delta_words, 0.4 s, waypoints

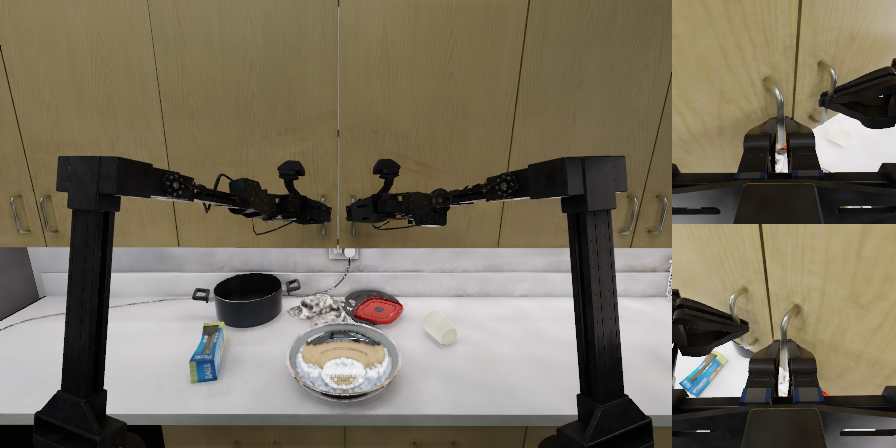R 45 192 854, -53 22 82, 84 0 55, 5. L -33 196 855, 54 23 81, 83 0 -56, 8. Camera 627, 0 25 97, 100 0 0

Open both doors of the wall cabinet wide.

R right 11 down 9 near 65 tipnear 1 ccw 3 tipright 1 close 5 L left 12 down 8 near 64 tipnear 1 cw 3 tipleft 1 close 6
